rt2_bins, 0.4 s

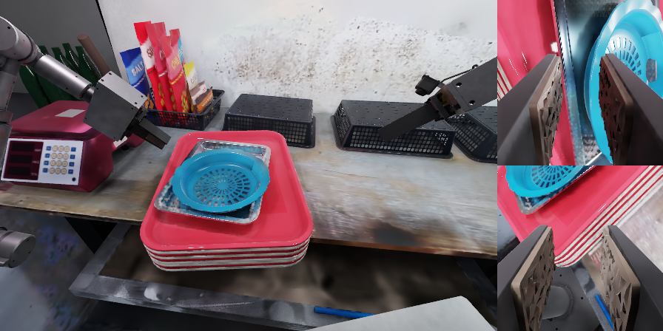R 366 -311 265, 27 67 -69, 62 -67 -41, 23. L 580 123 168, -9 -72 -69, -36 -62 69, 18. Base. Head -11 37. Camera 80 -11 448, 78 -14 -61, -17 -99 0

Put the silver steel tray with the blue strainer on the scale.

0 128 128 128 128 128 128 183 136 113 100 137 164 120 198 128 128 128 128 128
